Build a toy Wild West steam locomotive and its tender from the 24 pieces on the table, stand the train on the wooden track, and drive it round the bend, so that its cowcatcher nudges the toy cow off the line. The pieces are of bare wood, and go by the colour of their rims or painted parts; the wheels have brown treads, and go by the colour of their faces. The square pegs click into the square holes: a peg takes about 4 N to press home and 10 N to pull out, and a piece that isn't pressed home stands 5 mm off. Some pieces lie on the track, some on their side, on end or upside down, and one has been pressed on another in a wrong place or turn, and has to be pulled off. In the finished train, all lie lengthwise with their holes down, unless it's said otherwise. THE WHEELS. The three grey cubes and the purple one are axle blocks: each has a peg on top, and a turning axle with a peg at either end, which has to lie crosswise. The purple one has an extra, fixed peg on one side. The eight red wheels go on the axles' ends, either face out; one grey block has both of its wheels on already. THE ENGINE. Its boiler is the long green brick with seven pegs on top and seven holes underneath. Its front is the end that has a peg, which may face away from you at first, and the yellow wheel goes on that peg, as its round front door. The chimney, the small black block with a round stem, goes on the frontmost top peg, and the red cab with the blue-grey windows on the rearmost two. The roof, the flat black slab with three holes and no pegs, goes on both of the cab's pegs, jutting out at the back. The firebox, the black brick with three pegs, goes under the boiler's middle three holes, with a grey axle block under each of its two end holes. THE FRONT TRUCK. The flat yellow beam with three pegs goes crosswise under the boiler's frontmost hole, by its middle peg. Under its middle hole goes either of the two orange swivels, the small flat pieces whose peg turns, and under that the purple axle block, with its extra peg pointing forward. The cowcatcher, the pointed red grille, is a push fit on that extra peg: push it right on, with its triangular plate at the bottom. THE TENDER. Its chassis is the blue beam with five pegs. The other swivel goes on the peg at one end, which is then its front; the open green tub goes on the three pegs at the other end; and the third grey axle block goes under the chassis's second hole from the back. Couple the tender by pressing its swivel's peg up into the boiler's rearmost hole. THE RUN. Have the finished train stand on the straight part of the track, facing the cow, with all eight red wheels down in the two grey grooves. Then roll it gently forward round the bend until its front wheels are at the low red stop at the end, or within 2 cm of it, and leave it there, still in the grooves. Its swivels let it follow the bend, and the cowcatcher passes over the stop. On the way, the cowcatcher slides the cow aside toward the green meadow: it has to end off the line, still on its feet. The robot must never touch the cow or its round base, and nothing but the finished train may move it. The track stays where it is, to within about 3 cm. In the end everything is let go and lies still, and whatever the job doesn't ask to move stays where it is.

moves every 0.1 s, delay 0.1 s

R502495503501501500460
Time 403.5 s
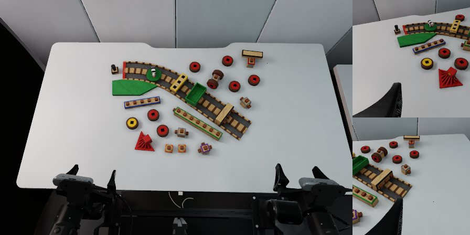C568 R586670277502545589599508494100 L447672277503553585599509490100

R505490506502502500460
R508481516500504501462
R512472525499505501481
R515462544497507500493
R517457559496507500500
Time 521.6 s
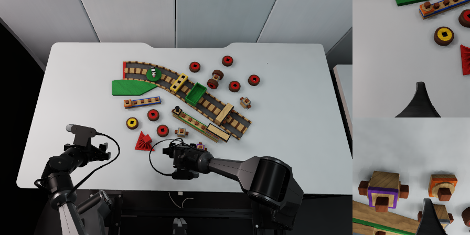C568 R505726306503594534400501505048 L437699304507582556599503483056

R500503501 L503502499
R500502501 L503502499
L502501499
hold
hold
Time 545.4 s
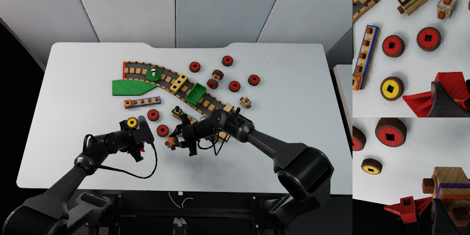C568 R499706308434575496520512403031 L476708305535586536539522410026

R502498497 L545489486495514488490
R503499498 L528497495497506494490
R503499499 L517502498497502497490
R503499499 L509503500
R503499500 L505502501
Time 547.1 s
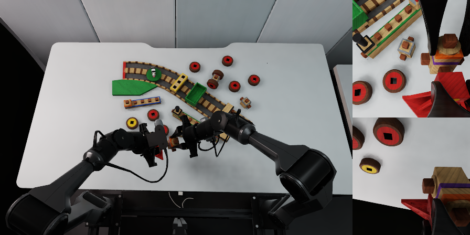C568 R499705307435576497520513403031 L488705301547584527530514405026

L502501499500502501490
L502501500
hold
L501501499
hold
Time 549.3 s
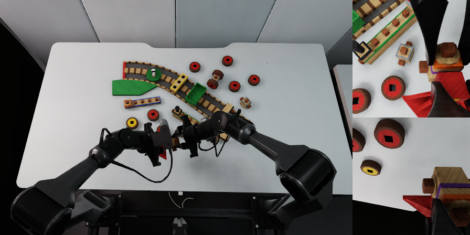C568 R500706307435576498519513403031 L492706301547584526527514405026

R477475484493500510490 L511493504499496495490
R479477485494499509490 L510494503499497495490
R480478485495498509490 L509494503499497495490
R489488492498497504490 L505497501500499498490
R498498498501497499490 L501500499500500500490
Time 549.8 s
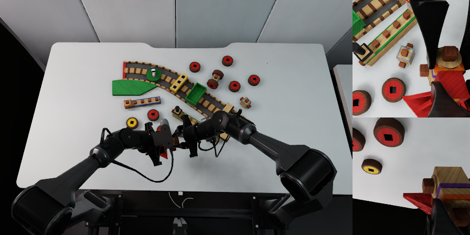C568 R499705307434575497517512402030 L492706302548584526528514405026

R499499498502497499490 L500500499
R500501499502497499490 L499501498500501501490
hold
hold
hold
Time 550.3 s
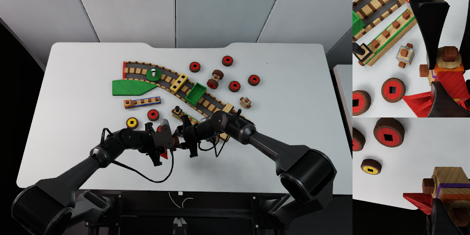C568 R499705307435576497519513403031 L492706302548584526528514405026

hold
L500501500500500500524
R500500499499500500490 L500501501500500500524
L500501501500500500517
hold
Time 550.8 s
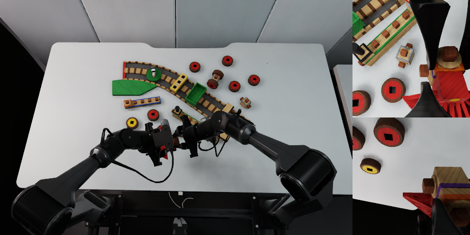C568 R499705307435576497520513403031 L492706301548584526527514405048

R501500499 L499501500
R501501499 L499501499499500501500
R499502499498501498490 L497499497
R497504499497500497490 L495495495497500501500
R487510501496499493490 L487486495497497500500
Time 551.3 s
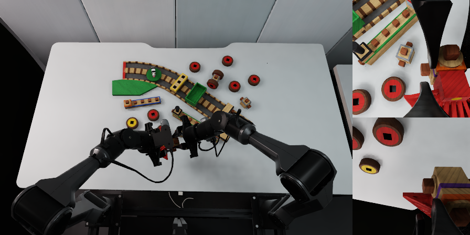C568 R499705307436576496520512403031 L492707301546585526527514405048

R478516504495497490490 L479476495497495498500
R466528508496498483490 L454478503497480496500
R459538512497499478490 L432485511496468495500
R461540513500502479490 L417494508495457495500
R468538513502504481490 L412500501494453494500
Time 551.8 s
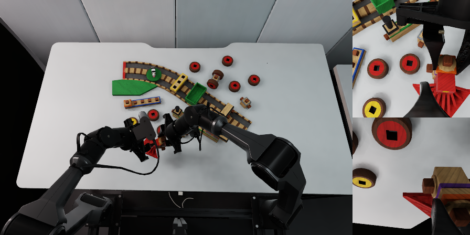C568 R484716311454588490526503403031 L472699307539583539557511419048

R478531510502504488490 L414503489495449493500
R485525507502503493490 L417505481497448492500
R494519503501502496490 L437506478499457493500
R498515501 L455506479500466494500
R500510501 L477504485500479495500
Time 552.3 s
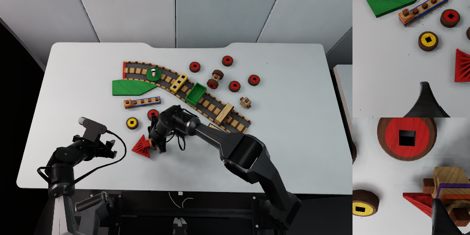C568 R477726313464593492524501403031 L440699306512582555596505473048

R500507501 L489503489500487495500
R500505501 L498502493500494496500
R500505501 L503502495500497497500
R501505501 L505501497
R501505500 L505501497
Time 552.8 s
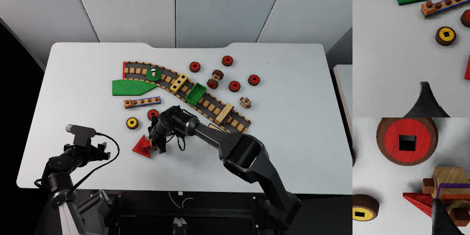C568 R477726313464593493524502403031 L436700304507582557599503484048

R501504500 L504502497
R501504500 L504502497
R501504500 L504502498
R500502500 L504501499
L502500500
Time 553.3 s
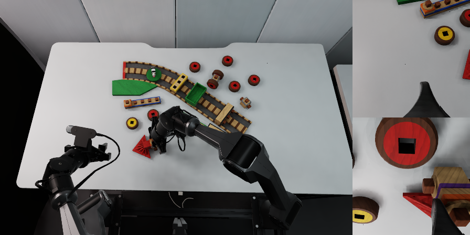C568 R477727313464593493523502403031 L437700303507582557599502485048

hold
hold
hold
hold
R500500501500500500524 L501501500498500499525
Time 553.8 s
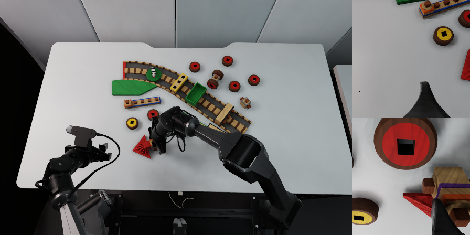C568 R477728313464593493523502403031 L437700303508582557599501485048

R501501500500500500524 L501502499496500499525
R501501500500500500516 L505503500493499496512
L508503502491499495500
L511504504488498493500
R502501499 L513505505486497493500
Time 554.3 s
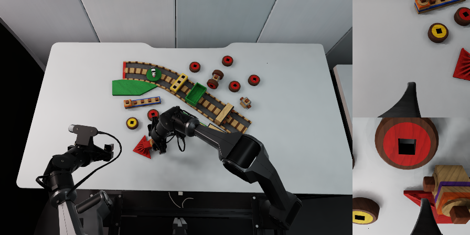C568 R477728313464593493523502403053 L441701303513586550599493487072

R504497499499499499500 L513505505485496493500
R506493499 L513506506485496495500
R511480505501497500500 L513506506485496496500
R515468510503496502500 L513506507485495497500
R534458527509491505500 L513506507486495499500
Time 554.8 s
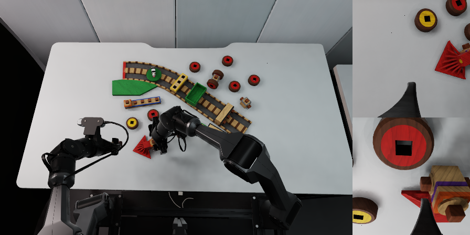C568 R479724314464593493524502403053 L448703305519593531598481496072

R551454540514487506500 L514507508486495500500
R567455544518483506500 L514508508487495502500
R574457543520481505500 L515508509488494503500
R579460535522479503500 L516508509489494504500
R580462529523479502500 L516509510490494505500
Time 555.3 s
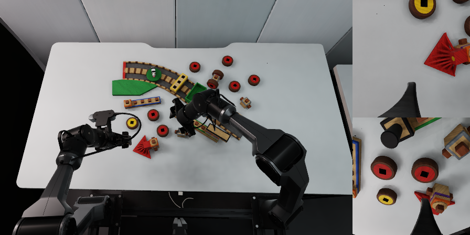C568 R503708327459591504541523412053 L455706308518597515598481506072

R583465520525478500500 L517509510491494506500
R585467513526478499500 L518510510492494506500
R586471503527477495500 L519510511493494507500
R587475496528477493500 L520511511494494508500
R586480485529476488500 L521511511496494509500
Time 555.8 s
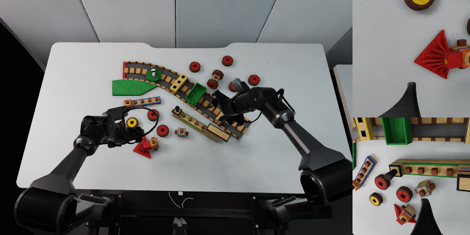C568 R540696331457588521565546440053 L464711311511599502598489518072

R586485477530476485500 L522512511497494509500
R581492466530475480500 L525513511499494508500
R577498459530474475500 L527513512501494507500
R567507453527474471500 L525513511502495506500
R559513450524474467500 L522513510503497505500
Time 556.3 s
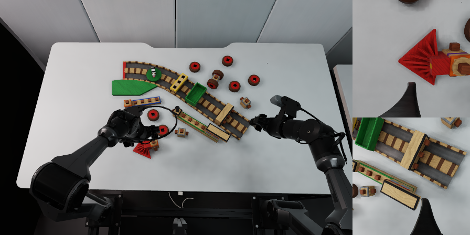C568 R578693313471585545592537489053 L475717313499600497596501529072

R542514458518479471500 L513513508503499503500
R530513467513483475500 L507513506503501502500
R518508481508490484500 L503510506
R510504490505495490500 L501508504
R505500497504498495500 L500506503
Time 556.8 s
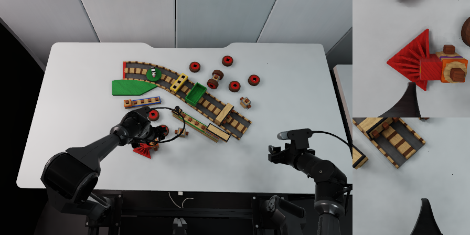C568 R589699299487584553599507514053 L478722313497600498595503531072

R503498501503500498500 L500504503
R502498502 L500503503
R501497502 L500503503
R501497502 L500503503
R501497502 L500502502
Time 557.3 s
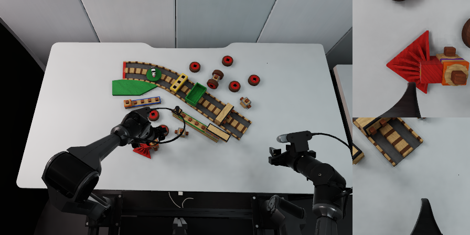C568 R590699299488583554599505514053 L478722314496600499595504530072

R501498502
R501498501
hold
hold
hold
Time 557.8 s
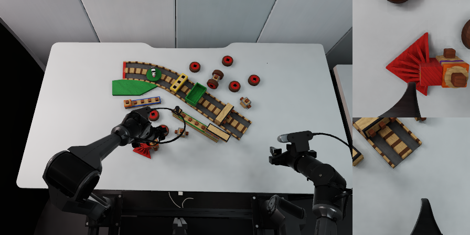C568 R590699299488583555599505514053 L478723314496600500596504529072

hold
L501504501500500498500
L502508503501500497500
L502514503
L502518501
L500518500
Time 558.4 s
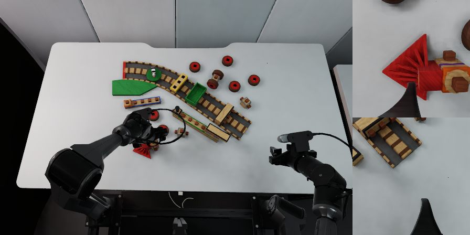C568 R590699299488583555599505514053 L479726315498600501596502528072

L500517499499499500500
L500512499
L499509499
L499505500
L499504500
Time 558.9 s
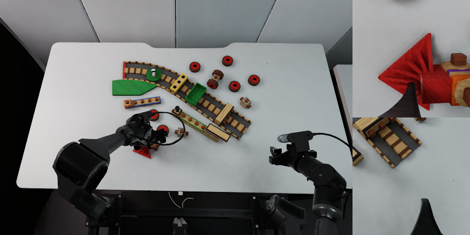C568 R590699299488583555599505514053 L479732314498600499596502528072

L499502501499499500470
L499501501499499500470
L499500501500499500483
L499500500500500500485
L499500500500499500485
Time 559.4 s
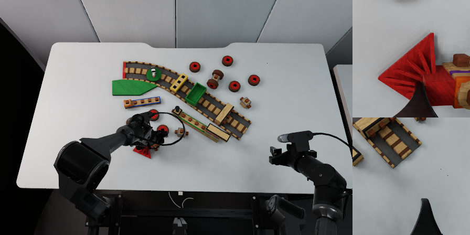C568 R590699299488583555599505514053 L479733314498600499596502529058

L499500501500499500485
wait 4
R501498505500499500514 L499498498499500500490
R502496509501498499514 L498496497498500501490
R503490524501496499507 L500490497498499500490
R504487537500494499500 L502483499499497499490
R503487562499491499500 L508475500501493495490
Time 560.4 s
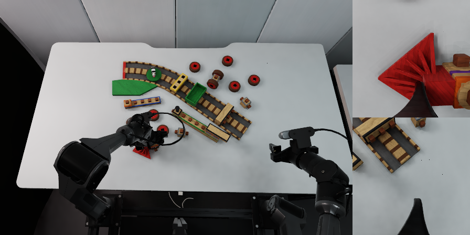C568 R591695305487582555598504518067 L478732313497600498595504529058

R501489580498488499500 L514469501504489491490
R494500590498487499500 L519470499506482486490
R488511592498487499500 L521473496506478483490
R479524588499487499500 L520477492504475482490
R474533585499487498500 L520478492505475481490
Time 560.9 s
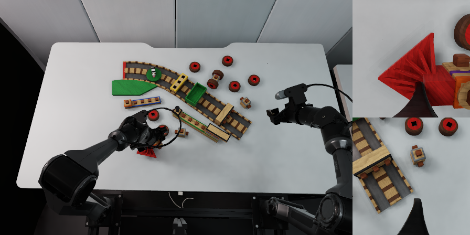C568 R591695341477585548593505536067 L483721313513599504585487551058

R467543577499488498500 L518478494504474480490
R463550572498489498500 L517478495504474480490
R459556562498489498500 L514479495503474480490
R458559555499490498500 L512479496503474480490
R466551538499493498500 L508480496502477482490
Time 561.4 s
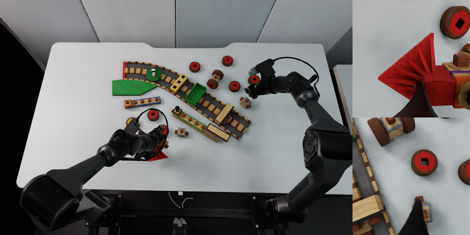C568 R579713369472586542587505549067 L486714310532594514558469575058

R475542525499495499500 L506482496502480484490
R486527514 L505486497502487488490
R493517508 L504489498502491491490
R496509504 L503492500502496494490
R497505503 L503493501502498496490
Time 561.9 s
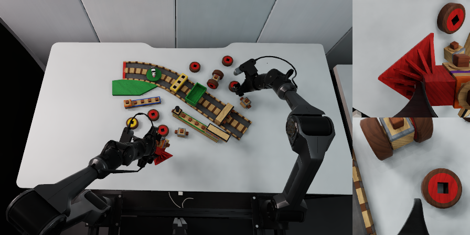C568 R571727377470587538584505554067 L486710309543588522534462586058

R497503502 L503494501502499498490
R497503501 L502494502
R497504501 L502494502
R497504501 L502495502
R498504500 L502497501
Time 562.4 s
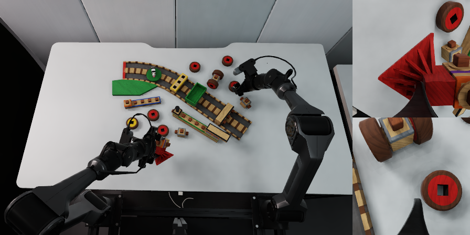C568 R571727378470587539584505554067 L487709309544587524531461587058

R499502500 L501498500
hold
hold
hold
hold
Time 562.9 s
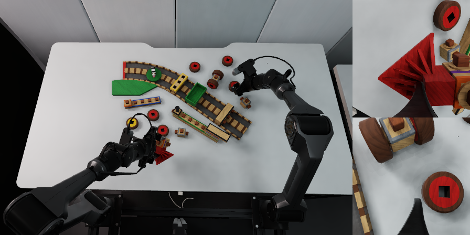C568 R571728378470587539584504554067 L487709309544586524532460586058

R498505502
R497509504
R495513506
R495514508
R494513509
R495512509
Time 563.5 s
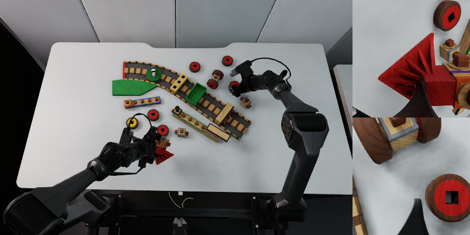C568 R569734379470588538584505554067 L487709309544586524532460586058

R496509507
R497506506
R498503504
R498500504
R499499503501500500469
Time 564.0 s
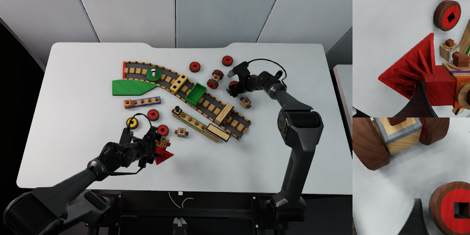C568 R568737381470588538584505554067 L487709309544586524532460586058

R500498502501500500469
R500498502501500500483
R500498502500500500486
R500498501500500500486
R500499501500500500486
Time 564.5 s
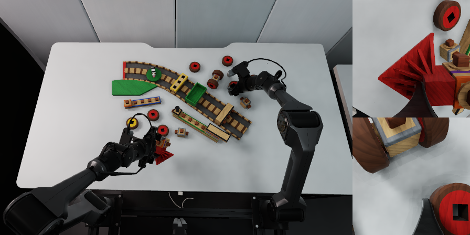C568 R568737382470587539584504555051 L487709309544586524532460586058

hold
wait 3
R500497498
R500494497
R501480499502498497490 L500501500
R502466502506496494490 L500501499
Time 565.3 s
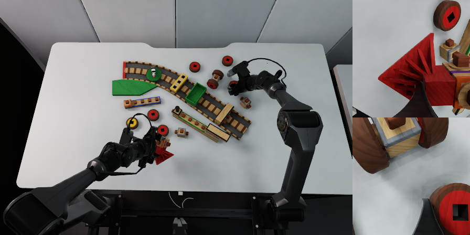C568 R568736381471588538583504555051 L487709309544586524532460586058

R499451502516486483490 L499501499
R496444500525478473490 L499502499
R487445497531471468490 L499502498
R480448496533467468490 L498503498
R470453492533464470490 L498503497
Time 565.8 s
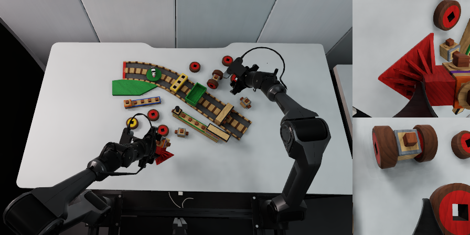C568 R564716381485581557557460572051 L487708309544586524532460586058

R462456488532462472490 L497504497
R450461480531459475490 L497504496
R442465473531457477490 L497505496
R435470462529455481490 L498504497499500500490
R431475453526454484490 L498504497
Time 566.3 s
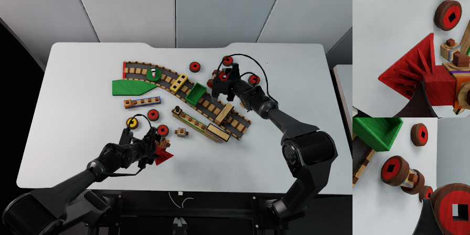C568 R544703372473562574491422562051 L487709308544586524533459585058

R432481442523454488490 L498504496
R434487435520455491490 L497505496
R441493429517456493490 L497504497
R446498424515457494490 L498503498
R454503420512459496490 L498502499499499499490
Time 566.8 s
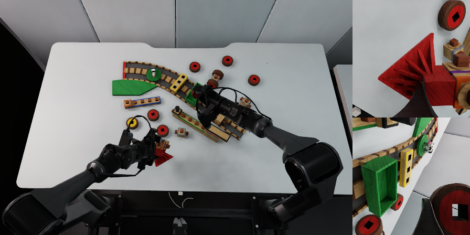C568 R518700348438551559450416521051 L486710307544587523533460586058

R459507416509460497490 L497503499
R467511414506460498490 L497503498
R473514412504461498490 L497503498
R482515415502464499490 L497503498
R489515418500467499490 L497503499
